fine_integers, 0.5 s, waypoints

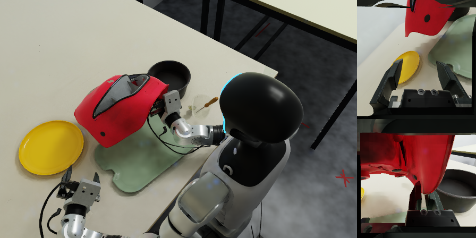R 381 -51 123, 98 -17 7, -16 -98 -10, 7. L 300 265 130, 75 -65 -14, -60 -57 -57, 65. Camera -139 338 893, 42 -40 -81, -69 -73 0
38061,-5099,12345,20871,-2892,22586,660,29990,26544,13043,18370,-14255,20135,6490

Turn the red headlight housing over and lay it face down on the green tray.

40359,-2477,12535,28951,-3143,20325,0,34751,20558,13758,21089,-20238,21653,3970
